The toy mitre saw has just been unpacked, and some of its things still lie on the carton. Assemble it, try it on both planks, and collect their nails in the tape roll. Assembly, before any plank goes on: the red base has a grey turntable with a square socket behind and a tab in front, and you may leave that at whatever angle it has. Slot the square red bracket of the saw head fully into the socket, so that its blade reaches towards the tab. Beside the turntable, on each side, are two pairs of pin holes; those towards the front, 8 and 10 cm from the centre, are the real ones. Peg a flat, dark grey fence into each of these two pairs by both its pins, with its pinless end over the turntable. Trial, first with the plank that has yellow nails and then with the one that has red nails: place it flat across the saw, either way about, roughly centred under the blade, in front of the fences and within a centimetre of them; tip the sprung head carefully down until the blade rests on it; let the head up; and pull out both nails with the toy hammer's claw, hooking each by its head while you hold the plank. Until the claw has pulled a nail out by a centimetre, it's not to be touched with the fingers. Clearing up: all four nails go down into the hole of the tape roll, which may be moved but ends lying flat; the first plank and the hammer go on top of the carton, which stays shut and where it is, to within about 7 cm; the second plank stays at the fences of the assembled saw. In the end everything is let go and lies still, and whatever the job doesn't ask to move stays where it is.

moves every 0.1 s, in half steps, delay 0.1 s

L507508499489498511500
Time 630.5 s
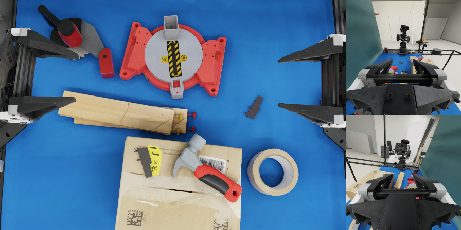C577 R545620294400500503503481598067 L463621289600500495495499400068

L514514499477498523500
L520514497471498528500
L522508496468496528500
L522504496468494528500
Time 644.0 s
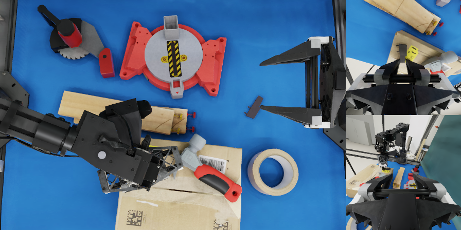C577 R536626295402517504500477597056 L491664256501600502596499528017

R440512514510502477482 L484450525490516477490
R438512515510502477500 L480458536489516476490
R431510516510502474500 L473462544486520473490
R438508515508500478500 L477464541487516474490
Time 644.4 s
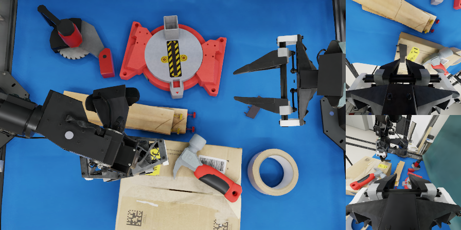C577 R525633297407535506495471596038 L485658260511599494598490516017

R437508517508500478500 L477468541487516474490
R431510519509500475500 L474474541486520473490
R438506518508500478500 L479476534487516474490
R437506517507498477500 L480482536487514474490
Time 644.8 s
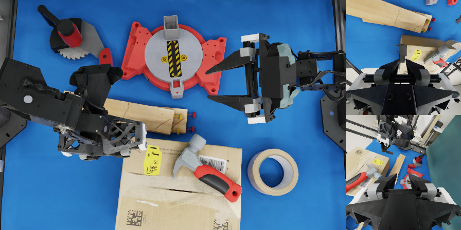C577 R515638299414551508489467594038 L478654266522596485598479505017

R431508519509498475500 L477488536487518474490
R436506519506500478500 L483488534487516477490
R435506521507498477500 L484494535486514476490
R432506523509498475500 L483498536485516474490
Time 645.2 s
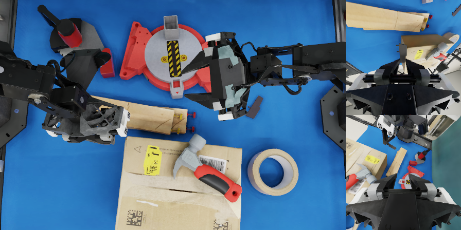C577 R504644302425565509481466592038 L472653270530592474594468495017

R438502521507498479500 L486498534487512477490
R436504522508498481500 L488500537486514476490
R430506522510498480500 L488502540485518471490
R448498518507498487500 L494502535487510477490
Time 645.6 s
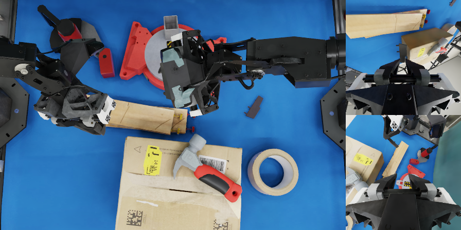C577 R493651305437577511474466590038 L466654275537585462588454485017

R456494515505498493500 L500500536486510478490
R456496515503498498500 L500500536483520475490
R458500515 L502500544481522472490
R466502514 L506500546479522473490
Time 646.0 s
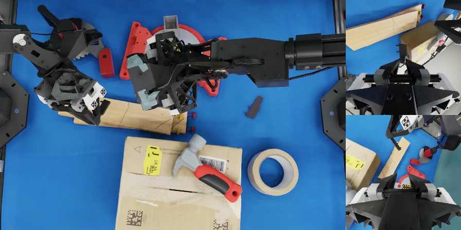C577 R486657306443581511470466589038 L463654280543575449578441478017

R477500510501502507500 L512500544477524475490
R485498507501502507500 L513498543476524473490
R491486505502500509500 L520496545476524473490
R494478505501502507500 L527492547478524472490
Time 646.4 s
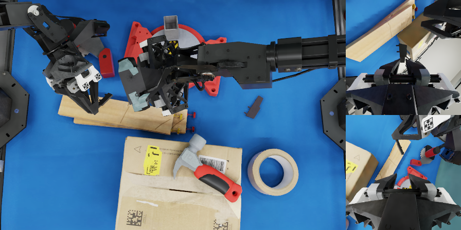C577 R484661307443581512470466589038 L461654286541560432564428475017

R498474504501502507500 L533490548479524470490
R498474504 L535490548481526469490
R500472503 L541490546482526471490
R500474503 L545492544482528471490
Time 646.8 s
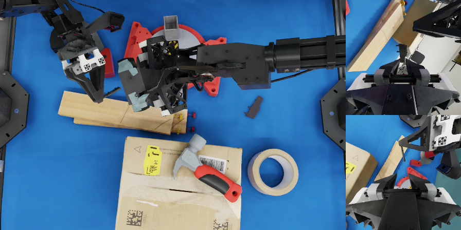C577 R484661307443581512470465589038 L463654292535544417548416475017

R500472503499502506500 L533492532490516480490
R500472503499502506500 L531494529491514482490
R500472503499502506500 L532496528492514481490
R500472503499502506500 L532498528492514481490
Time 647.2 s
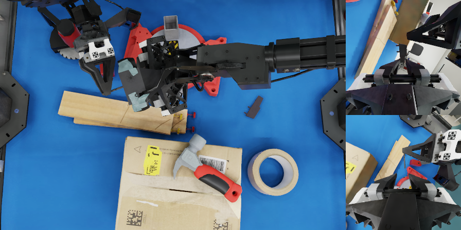C577 R484661307443581512470465589038 L466654296527534410538410477017

R500472503499502506500 L524496521496508485490
R497474502499500506500 L518500516500502490490
R497474502499500506500 L514504514503500490490
R498472501499500506500 L513508513503498490490
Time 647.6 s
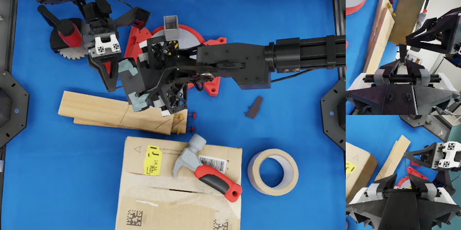C577 R484661307443581512470466589038 L467655298524530408534408479017

R500472503501500507500 L514510512504498492490
R499474506 L514510512502498493490
R498474504 L513506510502498493490
R498474504 L513500510504498492490
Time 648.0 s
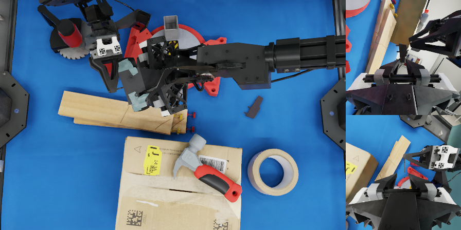C577 R483661307442581511470466589038 L467657298524530408534408479017

R500474503 L513496510504498492490
R500474503 L513496510504498492490
R500474503 L512494509504498492490
R500474503 L512494509504498492490
R500474503 L510494510504498492490
R499476506 L510494510504498492490
R500482503 L510494510504498492490
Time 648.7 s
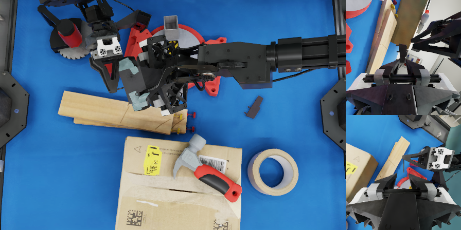C577 R483659307441580512471465589038 L468658298524530408534408479017

R501490502 L512494509504498492490
R500492500 L512494509503498490490
R500494500 L512492509502498493490
R500494500 L510494510502498493490
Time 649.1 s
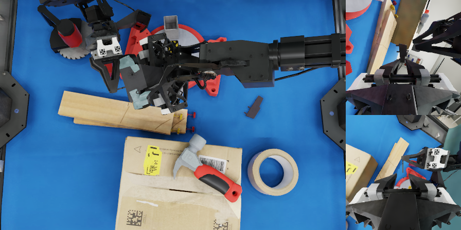C577 R483659308441580512471465589038 L468658298525531408533408478017

R500494500 L509494508501498494490
R500496500 L509494508501498494490
R500494500 L509494508
R500494500 L509494508
R500494500 L511494507
R500496500 L508496507
L504496505
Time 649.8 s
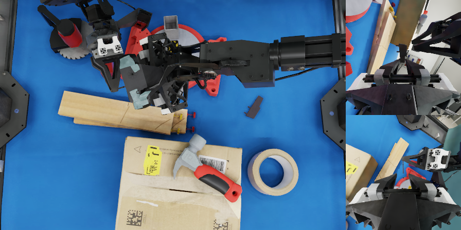C577 R483658308440579512471465589038 L468657299525530408531408478017

L502498503
L502498503
L502498503
L504498505
L504498505
L502498503
L502500503
L502498503
L502498503
hold
L501500504
L501500504
hold
hold
L501500504
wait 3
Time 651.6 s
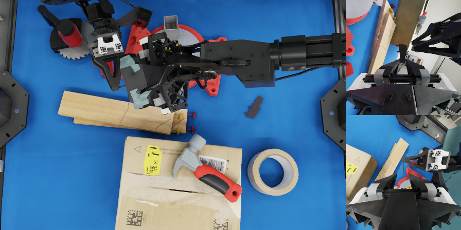C577 R483658308440579512471465589038 L469657299526530408531407478017

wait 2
R495502504
R492508506497498500500
R489512506
R485514507
R485518504
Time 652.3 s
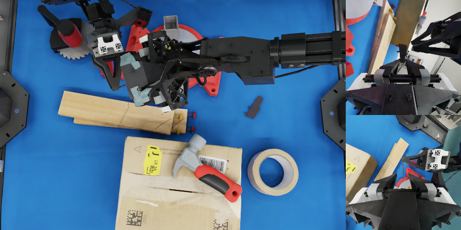C577 R483659309440579511471466589038 L469657299526530408531407478017

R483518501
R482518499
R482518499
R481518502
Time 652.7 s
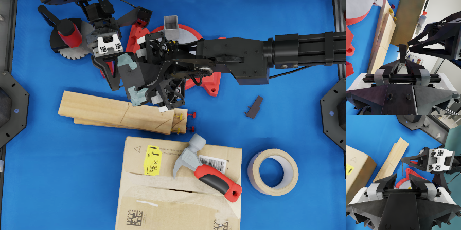C577 R482661309440579510470466589038 L469657299526530408531407478017

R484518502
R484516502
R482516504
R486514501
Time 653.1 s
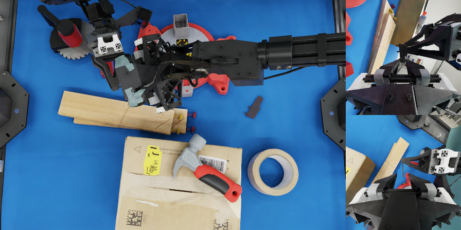C577 R480663309440580510470466589038 L469657299526530408531407478017

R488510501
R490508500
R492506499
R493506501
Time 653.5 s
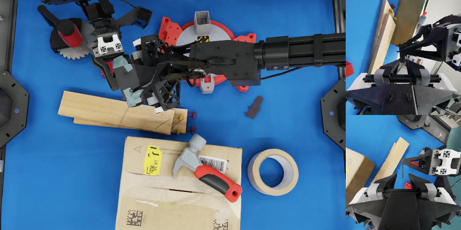C577 R480664309440579510470466589038 L469657299526530408531407478017

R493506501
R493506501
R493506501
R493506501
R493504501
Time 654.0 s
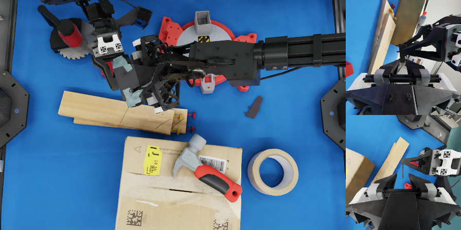C577 R479664309440579510470466589038 L469657299526530408531407478017

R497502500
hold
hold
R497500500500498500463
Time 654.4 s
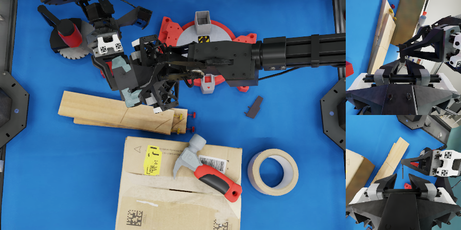C577 R479664309440580510470466589038 L469657299526530408531407478017

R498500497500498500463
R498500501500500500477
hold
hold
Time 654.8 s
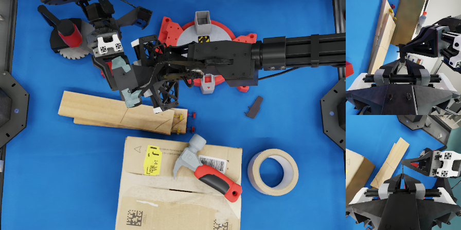C577 R479664309440579510470466589003 L469657299526530408531407478017

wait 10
L502500499500500500514
L502500499500500500514
L500500500500500500511
hold
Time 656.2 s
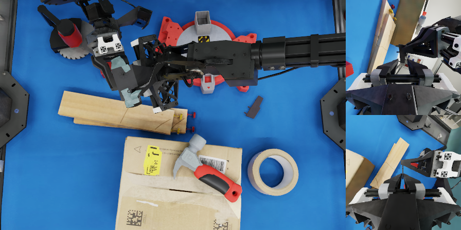C577 R479664309440579510470466589003 L469657299526530408530407478029

hold
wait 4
L498498507
L497494512
R506502498499502498498 L492488529
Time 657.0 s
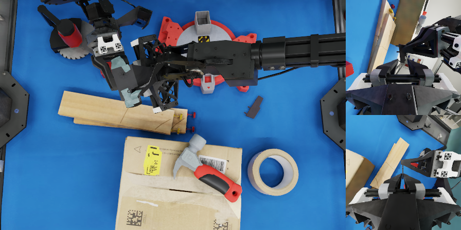C577 R479664309440579510470466589003 L469657300525530408530407478029

R513506497 L491486543
R540510502495506494498 L486480557
R564512503491508492498 L483478562
R580506511490512490498 L488486543
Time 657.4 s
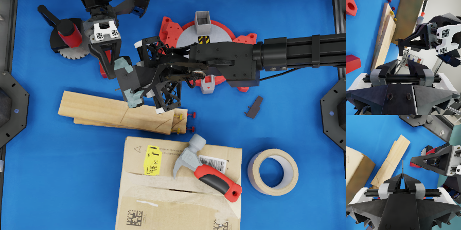C577 R483667309443582510471469590003 L466654308526530408530407478029

R586502519488516491498 L495494519
R583500521488518491498 L498498504
R584500526488518491498
R585502530490518490498
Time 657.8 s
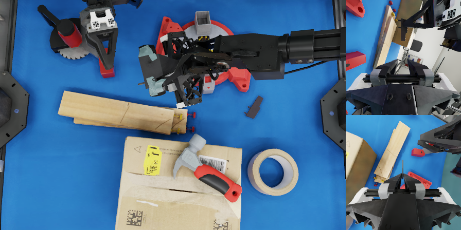C577 R497667313448585510478476595003 L466653310526530408530407478029

R584500533488520491498
R586500534488520491498
R586502534488522491498
R586504534489522489498
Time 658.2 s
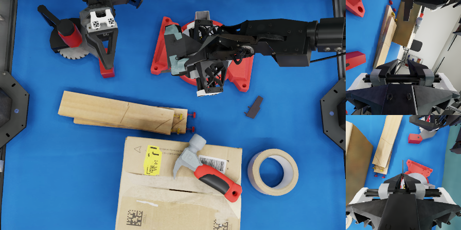C577 R511667320453587511489482598003 L466653310526530408530407478029

R586506534489520489498
R586506534487520490498
R586508534488520491498
R584514533489520489498
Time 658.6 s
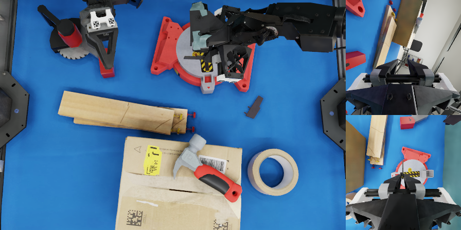C577 R524666327458590511502489599003 L466653310526530408530407478029

R584522533489518489498
R580524531489518489498
R572530527488518491498
R562534520490514490498
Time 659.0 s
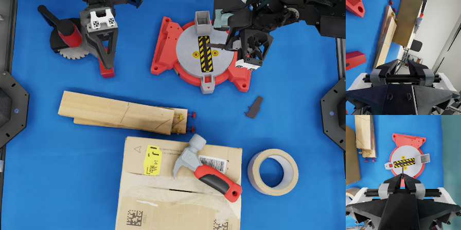C577 R537668333463592511513494599003 L466653310526530408530407478029

R550536514491510492498
R540530509492508493498
R531530504493506495498
R524532501493504495498
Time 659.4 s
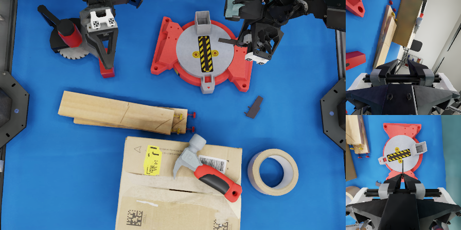C577 R543672337466593510519497598003 L466653310526530408530407478029

R520532500493502495498
R519534498495502494498
R516528495496502495498
R515528493496500495498
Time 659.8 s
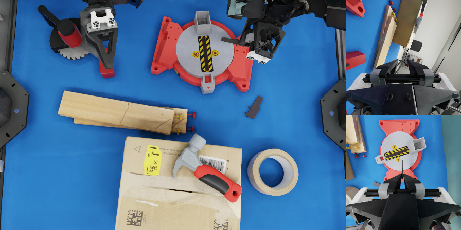C577 R545674338466593510521497598003 L466653310526530408530407478029

R512530493496500495498
R512534493496500495498
R512530493495500494498
R511524491495498494498
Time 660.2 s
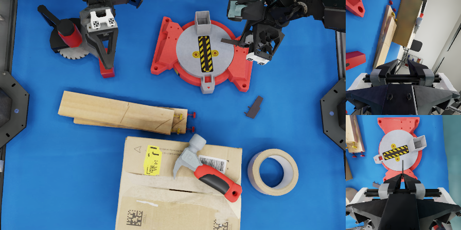C577 R545676338466593510522497598003 L466653310526530408530407478029

R511520491496498495498
R511518491496498495498
R511518491496500495498
R512518493496500495498
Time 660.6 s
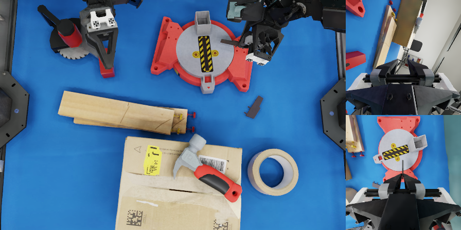C577 R545677338466593510521497598003 L466653310526530408530407478029

R513518490495500494498
R513518490495498494498
R513518490496498495498
R511518491496500495498
R511518491496500495498
R513518490495498494498
R513518490495498494498
R511518491496500495498
R511516494
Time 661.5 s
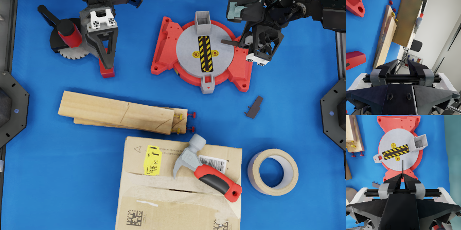C577 R545677338466594510521497598003 L466653310526530408530407478029

R511518491496500495498
R513518490495500494498
R513518490495498494498
R513518490495500494498
R511518491496500495498
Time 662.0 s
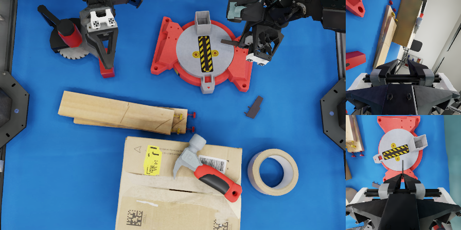C577 R545677338466594510521497598003 L466653310526530408530407478029

R511518491496500495498
R513520490494498492498
R516524488491498489498
R517524489491500489498
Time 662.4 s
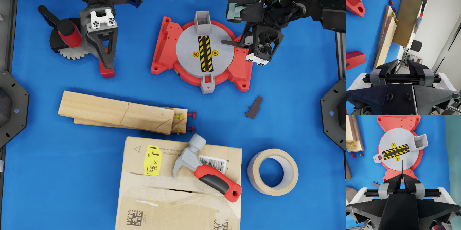C577 R546678337468594509521498598003 L466653310526530408530407478029

R514522492493500491498
R511518494494500492498
R509516495495500494498
R506512495496500495498
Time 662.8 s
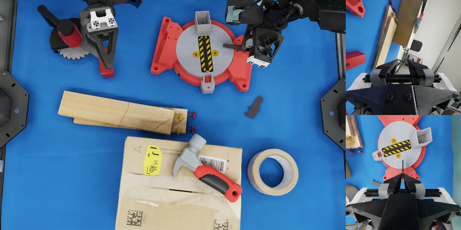C577 R547680337471595506520500598003 L466653310526530408530407478029

R505510496
R505510496
R505510496
R500502500499500498498
R494494505501500502498
R494492505
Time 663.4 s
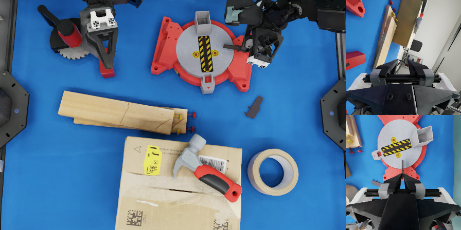C577 R547680337471595506520500598003 L466653310526530408530407478029

R498496501
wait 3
R501500502
R501502502502500503498
R503506500
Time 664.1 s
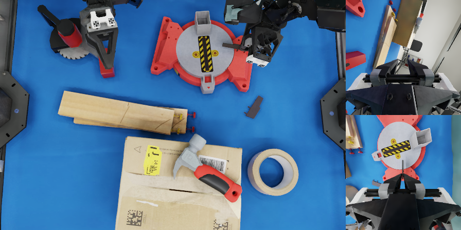C577 R546679337470595507521499598003 L466653310526530408530407478029

R504508499501500504498
R508512497
R508514494
R508516494
